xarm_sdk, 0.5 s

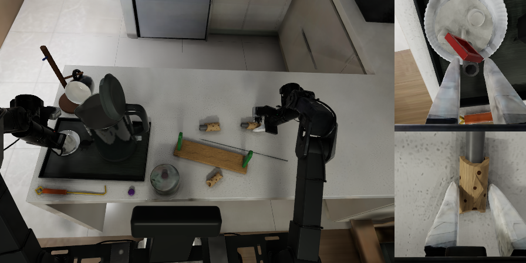R 500 -327 21, 18 42 -89, 98 -5 17, 30. L 377 397 71, 22 -4 -97, -18 -98 0, 24. Camera -5 -3 871, 48 -9 -87, -2 -100 9
right.set_servo_cartesian([499.6, -327.4, 20.5, 169.1, -25.3, 91.6])
right.set_gripper_position(263)
left.set_servo_cartesian([377.2, 396.8, 71.3, -179.8, -12.9, -10.7])
left.set_gripper_position(209)

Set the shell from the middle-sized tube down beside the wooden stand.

right.set_servo_cartesian([500.4, -326.2, 52.2, 168.4, -25.2, 92.0])
right.set_gripper_position(246)
left.set_servo_cartesian([379.4, 397.6, 78.0, -179.5, -13.7, -10.7])
left.set_gripper_position(204)
